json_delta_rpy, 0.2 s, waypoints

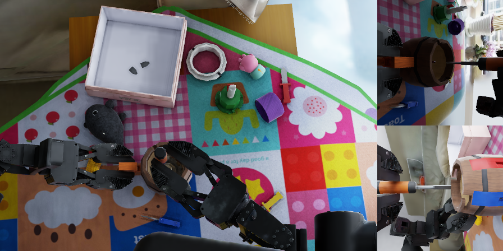R 303 46 215, 66 72 -23, -74 67 0, 20. L 315 125 67, -8 -88 -47, -100 9 0, 16. Camera 144 16 1115, 23 -2 -97, -9 -100 0

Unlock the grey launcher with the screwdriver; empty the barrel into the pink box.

{"right": {"position": {"x": -1.1, "y": -2.1, "z": -22.2}, "rotation": {"roll": -0.4, "pitch": 0.4, "yaw": -0.1}, "grip": 0.00}, "left": {"position": {"x": -0.9, "y": 0.9, "z": -2.2}, "rotation": {"roll": 0.1, "pitch": 0.2, "yaw": 0.1}, "grip": 0.00}}
